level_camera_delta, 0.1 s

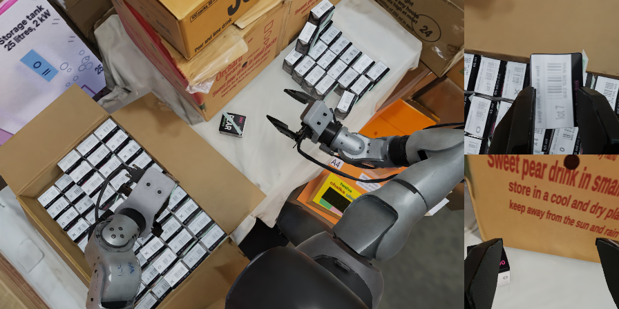R 101 729 246, -80 17 57, 57 -7 82, 61. L -131 659 59, 24 82 52, 81 12 -57, 24. Camera 854, 0 98 19, 100 0 0

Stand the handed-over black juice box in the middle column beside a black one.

R561501567493505498501 L468507460490513499494
